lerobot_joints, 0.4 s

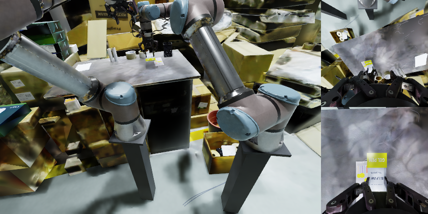R joints 125 -41 41 -89 -90 20, 588 295 843, 0 0 -100, -28 96 0, 49. L joints 73 -126 112 -102 -82 -14, 370 341 1080, 46 0 -89, 2 100 0, 88. Camera -475 19 1159, 79 17 -58, 16 -98 -8
{"right_j1.pos": 125.3, "right_j2.pos": -41.0, "right_j3.pos": 40.7, "right_j4.pos": -89.2, "right_j5.pos": -89.7, "right_j6.pos": 19.6, "right_grip.pos": 56, "left_j1.pos": 72.6, "left_j2.pos": -126.1, "left_j3.pos": 111.8, "left_j4.pos": -101.5, "left_j5.pos": -82.1, "left_j6.pos": -14.2, "left_grip.pos": 100}

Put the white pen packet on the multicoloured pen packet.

{"right_j1.pos": 126.5, "right_j2.pos": -35.8, "right_j3.pos": 38.2, "right_j4.pos": -91.8, "right_j5.pos": -89.7, "right_j6.pos": 20.2, "right_grip.pos": 78, "left_j1.pos": 72.6, "left_j2.pos": -126.1, "left_j3.pos": 111.8, "left_j4.pos": -101.5, "left_j5.pos": -82.1, "left_j6.pos": -14.2, "left_grip.pos": 100}
